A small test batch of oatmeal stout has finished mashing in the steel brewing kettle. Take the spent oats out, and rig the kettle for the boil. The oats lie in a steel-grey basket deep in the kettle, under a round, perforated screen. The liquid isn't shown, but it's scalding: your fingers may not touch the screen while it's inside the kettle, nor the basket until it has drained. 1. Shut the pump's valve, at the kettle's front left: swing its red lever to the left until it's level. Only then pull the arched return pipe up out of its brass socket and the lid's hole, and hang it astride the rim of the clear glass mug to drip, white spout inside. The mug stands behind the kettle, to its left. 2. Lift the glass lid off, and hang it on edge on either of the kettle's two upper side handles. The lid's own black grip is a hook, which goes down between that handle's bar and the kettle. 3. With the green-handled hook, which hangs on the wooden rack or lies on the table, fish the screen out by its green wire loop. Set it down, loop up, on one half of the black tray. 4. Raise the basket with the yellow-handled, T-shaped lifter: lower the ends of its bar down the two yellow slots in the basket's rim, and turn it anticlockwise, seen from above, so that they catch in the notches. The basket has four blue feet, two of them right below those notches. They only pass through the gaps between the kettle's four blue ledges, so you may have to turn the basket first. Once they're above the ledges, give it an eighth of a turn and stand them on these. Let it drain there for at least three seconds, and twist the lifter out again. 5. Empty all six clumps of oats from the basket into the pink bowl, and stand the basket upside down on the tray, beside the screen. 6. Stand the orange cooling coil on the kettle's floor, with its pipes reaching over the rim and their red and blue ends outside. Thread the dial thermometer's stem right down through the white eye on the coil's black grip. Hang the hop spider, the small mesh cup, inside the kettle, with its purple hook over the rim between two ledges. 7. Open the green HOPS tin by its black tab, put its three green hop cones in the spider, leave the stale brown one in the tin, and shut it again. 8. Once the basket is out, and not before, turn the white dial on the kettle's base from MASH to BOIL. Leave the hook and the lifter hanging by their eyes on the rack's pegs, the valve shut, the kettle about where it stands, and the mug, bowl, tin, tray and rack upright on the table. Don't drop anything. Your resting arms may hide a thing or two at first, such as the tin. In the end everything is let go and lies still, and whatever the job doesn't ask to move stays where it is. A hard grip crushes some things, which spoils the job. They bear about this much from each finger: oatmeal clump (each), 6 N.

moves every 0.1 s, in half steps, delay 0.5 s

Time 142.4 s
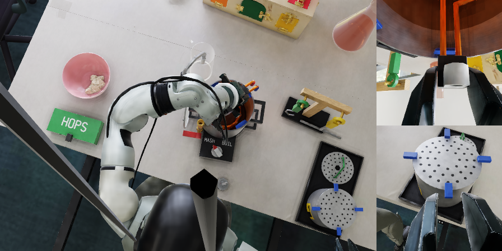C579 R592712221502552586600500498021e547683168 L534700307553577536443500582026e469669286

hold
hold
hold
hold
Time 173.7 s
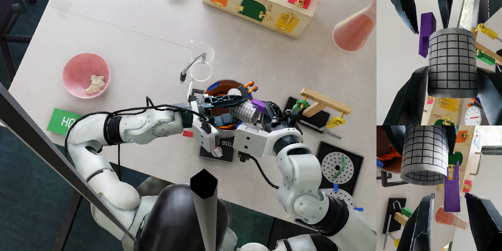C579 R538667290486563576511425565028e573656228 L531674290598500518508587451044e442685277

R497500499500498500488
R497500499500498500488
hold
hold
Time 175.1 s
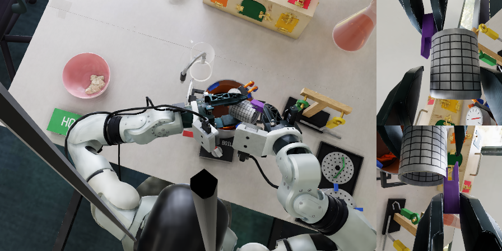C579 R538667290485563576511424565013e573656228 L531673290598500518509587451055e441685277

L438500486
L452492489495502498500
L460496497487500499500
L462508513475496502500
L470514523464496502500
L472518533460494501500
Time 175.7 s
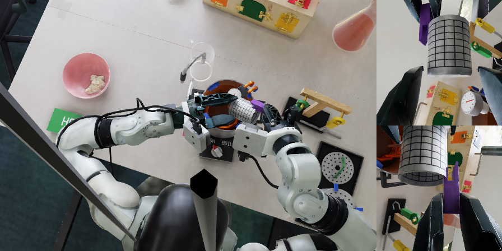C579 R538667290485563576511424565013e573656228 L525675290598502519508587451056e436683273

L469524541456492503500
L465524540456492503500
L465522540455492501500
L461524537457492500500
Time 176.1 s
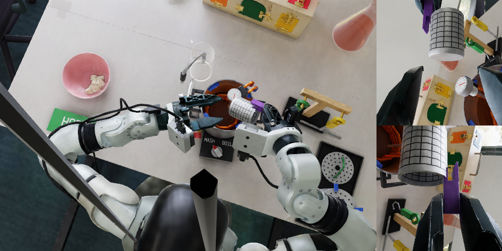C579 R538667290485563576511424564013e573656228 L518675290598504519507583444056e429679268

L459524536456494498500
L454526536456494498500
L451524538455494497500
L447530535455492497500
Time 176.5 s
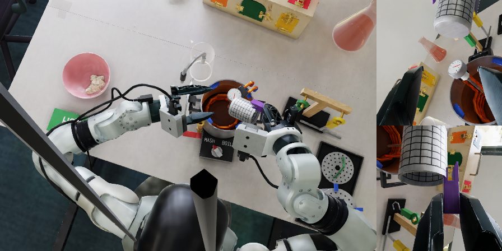C579 R538667290485563576511424564013e573656228 L513679296597511521508567426056e427678266

L444530532455492497500
L461518520471494497500
L466516516475496497500
L467518514477496496500
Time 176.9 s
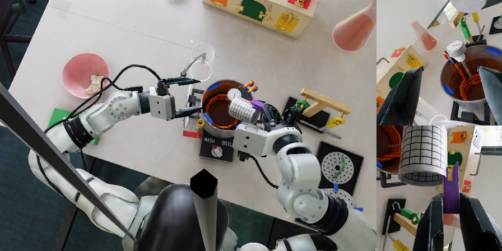C579 R538667290485563576511424564013e573656228 L506684301597517519510546412056e426677264

L463522515475494497500
L473516513481494497500
L480512508484496498500
L481514508486496497500
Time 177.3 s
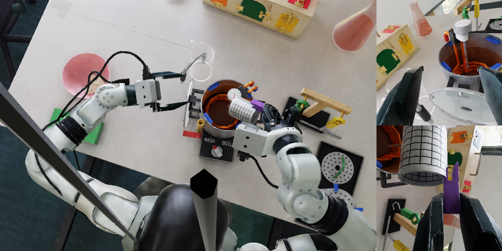C579 R538667290485563576511424564013e573656228 L499689305596520518513525404056e425677262

L481516508485496500500e498510496
L481516508487496499500
L481514508487496499500
L481514506489496500500
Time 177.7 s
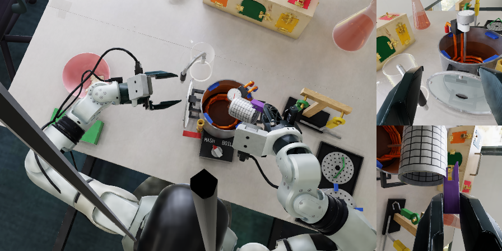C579 R538667290485563576511424564013e573656228 L494692307596521517515513402056e425677261

L483512505489498500500
L489506505491498499500
L493504505494498500500
L496502502
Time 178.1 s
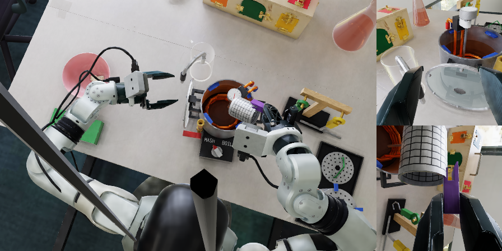C579 R538667290485563576511424564013e573656228 L492694308596520517516506401056e425679261

L496502502
L494502502
L494502502
L496502502
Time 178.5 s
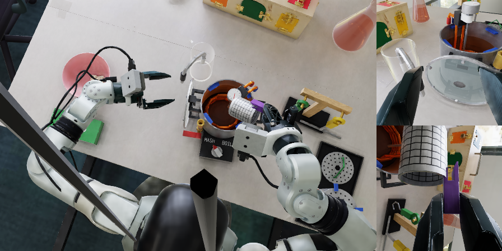C579 R538667290485563576511424564013e573656228 L490696308596521516516502401056e425679261

hold
hold
R497500503501498497490e499500503
R488500507502492495490e497498510
